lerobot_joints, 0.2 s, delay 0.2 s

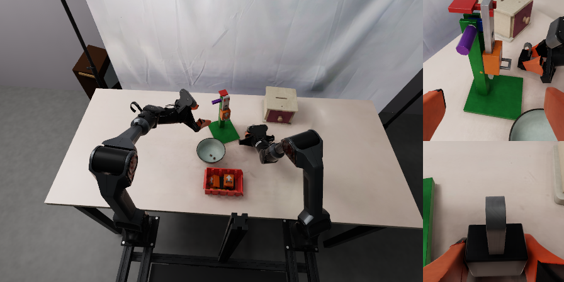R joints 23 127 -48 14 -44 -5, 455 -150 23, 84 16 -51, 18 -98 0, 46. L joints -10 98 -61 -78 43 104, 404 89 215, 47 -73 -50, -84 -54 1, 90. Camera -193 48 943, 54 0 -84, 2 -100 2
{"right_j1.pos": 23.1, "right_j2.pos": 127.1, "right_j3.pos": -47.5, "right_j4.pos": 14.2, "right_j5.pos": -43.7, "right_j6.pos": -5.4, "right_grip.pos": 47, "left_j1.pos": -9.9, "left_j2.pos": 97.8, "left_j3.pos": -61.5, "left_j4.pos": -78.1, "left_j5.pos": 42.9, "left_j6.pos": 104.3, "left_grip.pos": 90}

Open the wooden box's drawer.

{"right_j1.pos": 23.1, "right_j2.pos": 127.3, "right_j3.pos": -47.4, "right_j4.pos": 14.1, "right_j5.pos": -44.0, "right_j6.pos": -5.2, "right_grip.pos": 64, "left_j1.pos": -9.9, "left_j2.pos": 97.8, "left_j3.pos": -61.5, "left_j4.pos": -78.1, "left_j5.pos": 42.9, "left_j6.pos": 104.3, "left_grip.pos": 90}
